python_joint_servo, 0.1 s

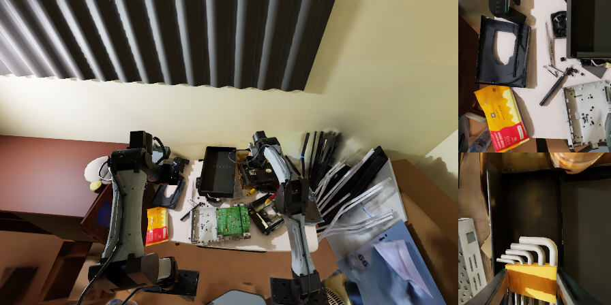R joints 17 144 141 -74 -9 3, 508 -63 88, 18 23 -96, 27 -95 -17, 34. L joints 13 78 97 -84 7 11, 275 289 291, 44 -2 -90, 1 -100 3, 98. Camera -103 31 853, 68 3 -73, 7 -100 2
right.servo_j([0.295, 2.508, 2.469, -1.287, -0.165, 0.051])
right.gripper.move(0.034)
left.servo_j([0.231, 1.356, 1.697, -1.474, 0.122, 0.185])
left.gripper.move(0.098)

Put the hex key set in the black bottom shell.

right.servo_j([0.299, 2.488, 2.459, -1.272, -0.154, 0.054])
right.gripper.move(0.020)
